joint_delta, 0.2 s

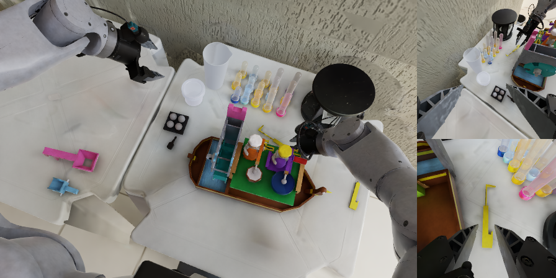R joints -21 -68 -35 -40 65 1 38, 516 -117 32, 17 47 -86, 95 -30 2, 29. L joints -9 -16 23 -89 -53 22 -40, 498 299 289, 44 -43 -79, -81 -56 -16, 82. Camera 100 12 897, 37 13 -92, 34 -94 0

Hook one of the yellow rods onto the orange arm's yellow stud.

R485480504530504494506501 L500500500500500500500501
